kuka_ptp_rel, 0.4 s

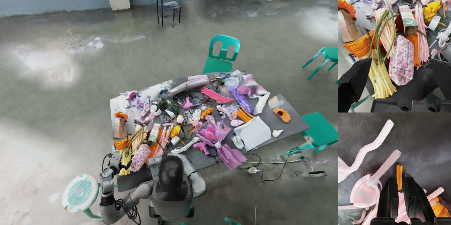R joints -105 16 102 39 -3 -18 68, 166 116 13, 2 -11 -99, -25 96 -11, 6. L joints 60 57 108 -32 -83 64 -46, 152 288 256, 75 -27 -60, -32 -95 3, 82. Camera -109 14 1199, 54 3 -84, 6 -100 0

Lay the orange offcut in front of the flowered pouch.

R: PTP_REL {A1 -3.35, A2 0.77, A3 -3.66, A4 -0.01, A5 2.01, A6 0.07, A7 3.38}
R: GRIP(0.0)
